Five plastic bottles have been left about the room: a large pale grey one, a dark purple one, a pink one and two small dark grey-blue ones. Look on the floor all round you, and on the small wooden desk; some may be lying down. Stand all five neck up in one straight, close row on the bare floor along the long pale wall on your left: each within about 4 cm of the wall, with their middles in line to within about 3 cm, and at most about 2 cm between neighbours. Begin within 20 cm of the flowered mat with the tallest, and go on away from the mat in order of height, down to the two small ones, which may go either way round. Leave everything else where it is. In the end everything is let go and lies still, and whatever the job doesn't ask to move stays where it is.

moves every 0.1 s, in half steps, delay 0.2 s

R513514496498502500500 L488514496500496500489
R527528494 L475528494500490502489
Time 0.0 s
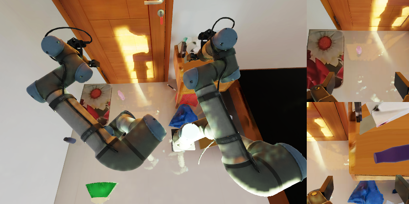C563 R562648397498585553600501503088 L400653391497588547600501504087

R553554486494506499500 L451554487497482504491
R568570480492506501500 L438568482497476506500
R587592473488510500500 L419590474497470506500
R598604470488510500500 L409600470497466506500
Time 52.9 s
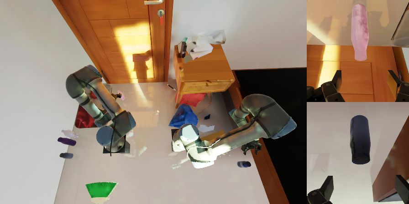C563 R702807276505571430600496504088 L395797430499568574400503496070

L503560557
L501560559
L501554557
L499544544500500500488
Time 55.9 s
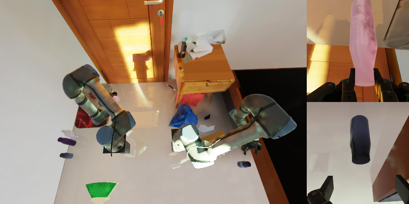C563 R702807276505571430600496504088 L385799435498569572400504493029

L402442402494484499490
L400452400494482497490
L401454396494482497490
L401462392496482499490
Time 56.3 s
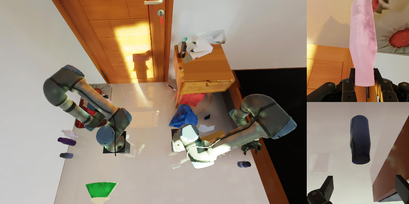C563 R702807276505571430600496504088 L367787418493573568401505484029

L403466390496482499490
L406474387498480500490
L406478385498478500490
L411488381498478500490
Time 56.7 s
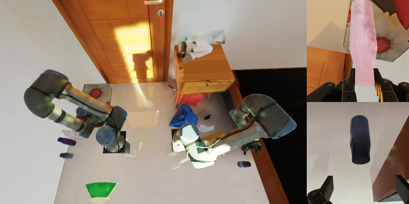C563 R702807276505571430600496504088 L347780396486575564404506471029

L413494380498478500490
L418506376500478500490
L420514375500478500490
L426524373500478500490
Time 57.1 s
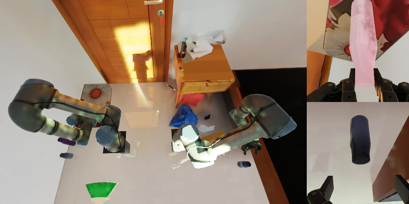C563 R702807276505571430600496504088 L333778377478576561409506460029

L430530372500478500490
L435536371500478500490
L437540371500478500490
L441546370500478500490
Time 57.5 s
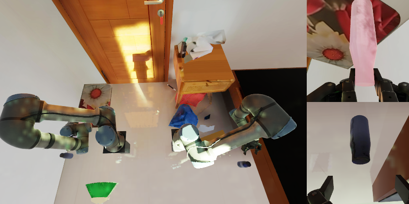C563 R702807276505571430600496504088 L318782351469576557416506446029

L445550370502476500490
L449554371502474500490
L453558371502472500490
L454564374503470507490
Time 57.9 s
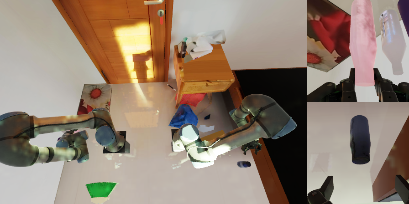C563 R702807276505571430600496504088 L308790330462576553424506436029

L456568374506468513490
L452564402507472517490
L447556425507476519490
L441540463504488513490
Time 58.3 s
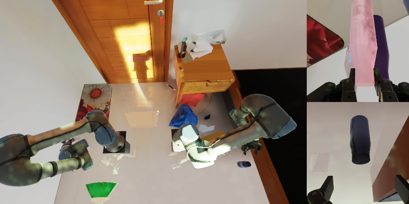C563 R702807276505571430600496504088 L299801307450574546437506423029

L441528479501494506490
L454514495
L468508495
L488504498
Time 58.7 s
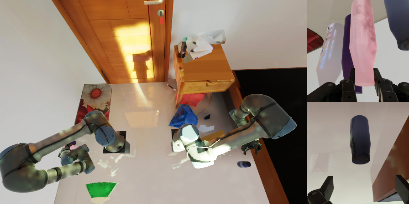C563 R702807276505571430600496504088 L288810297440568542445503417029

L494502499
hold
hold
R500520488498500502500 L490504500
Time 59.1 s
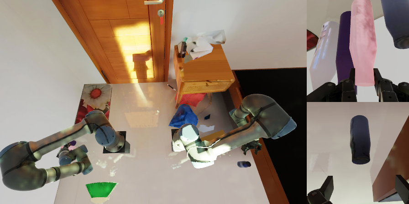C563 R702807276505571430600496504088 L285811296440568542445503417029

R499540478 L480508499
R500562458497500504500 L468512497
R502566448 L464512497
R503564440 L464512499
R503558442 L468512499
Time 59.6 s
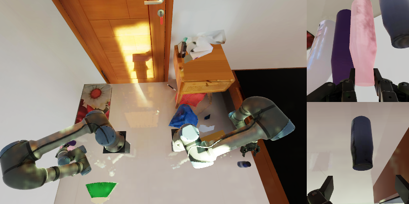C563 R702815271504570429600498504088 L281812296440568542445503417029

R503544454498500500486 L482510499
R503534464498500500486 L492510499
R503520480500500500477 L500506500
R502514486500500500490 L500504500
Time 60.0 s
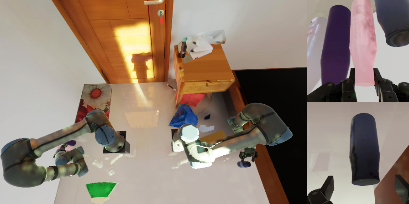C563 R702825261504570429600498504080 L276814296440568542445503417029

R501506496500500500460 L500502500500500500523
R500502498500500500460 L500502500500500500523
R500500500500500500460 L500500500500500500523
R500500500500500500460 L500500500500500500514
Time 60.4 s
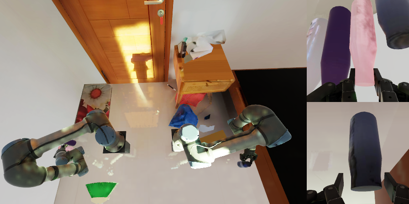C563 R702827259504570428600498504054 L276815296440568542445503417033

R500498500500500500460
R500498500500500500460
hold
R488484500 L514488490
